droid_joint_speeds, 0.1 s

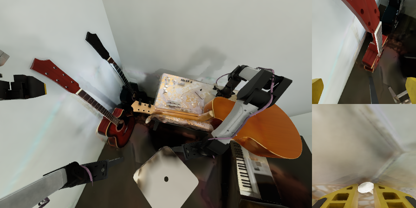R joints -40 137 110 -75 10 -44, 291 -598 17, -28 0 -96, 7 -100 -2, 16. L joints 13 77 97 -83 5 12, 275 361 309, 46 2 -89, 0 -100 -2, 94. Camera 50 -1 567, 44 -15 -88, -17 -98 9

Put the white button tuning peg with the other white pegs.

[0.33, -0.24, -0.37, 0.12, -0.02, 0.14, 0.98, 0.00, 0.00, 0.00, 0.00, 0.00, 0.00, 0.00]
